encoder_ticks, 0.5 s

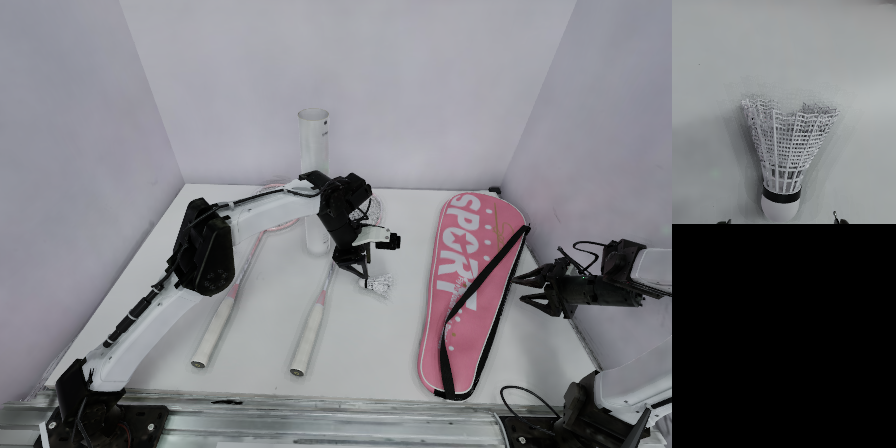R joints -29 84 38 -29 -47 20, 282 -412 75, 50 56 -66, 44 49 75, 45. L joints -48 149 142 -64 24 49, 338 -61 74, -10 -48 -87, -98 18 1, 47. Camera -177 1 658, 75 1 -66, 3 -100 1
1720,3002,2478,1714,1513,2271,45,1499,3748,3661,1314,2323,2603,47

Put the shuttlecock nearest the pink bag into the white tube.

1720,3002,2478,1714,1513,2271,45,1499,3739,3516,1477,2320,2595,47
